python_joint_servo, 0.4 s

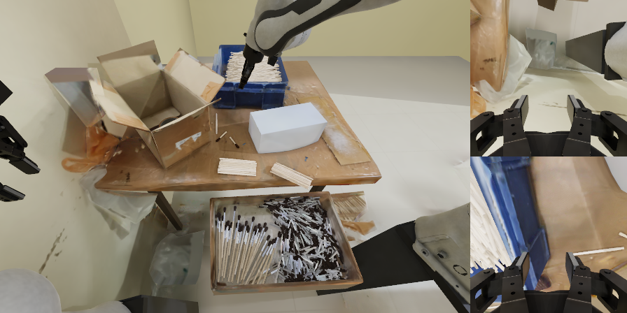R joints 16 42 15 -86 -6 144 99, 685 -47 162, 22 24 -95, -91 41 -11, 42. L joints 14 -59 -5 -168 -5 108 61, 246 471 287, 0 0 -100, -100 6 0, 46. Camera -5 150 561, 61 -15 -78, -23 -97 0
right.servo_j([0.282, 0.729, 0.268, -1.495, -0.106, 2.511, 1.723])
right.gripper.move(0.042)
left.servo_j([0.243, -1.037, -0.089, -2.926, -0.083, 1.885, 1.070])
left.gripper.move(0.046)

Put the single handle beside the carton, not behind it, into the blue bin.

right.servo_j([0.274, 0.723, 0.329, -1.600, -0.019, 2.671, 1.778])
